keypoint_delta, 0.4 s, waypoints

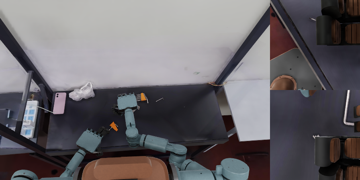R -63 1221 489, 1 96 -27, -27 -26 -93, 76, tips -75 -64 115, -94 -152 119, -71 -165 115, -14 -82 62, 6 -92 54. L -192 1242 271, -2 98 -18, 8 18 98, 117, tips -79 58 118, -105 188 105, -82 201 100, -12 82 61, 8 92 53. Camera 1284, 1 89 45, 100 -1 0

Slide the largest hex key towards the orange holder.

R495501502502502503493499497t501500500i500500500m500500500r500500499l500500500 L500502500498500495498501504m500500500r500500500l500500500
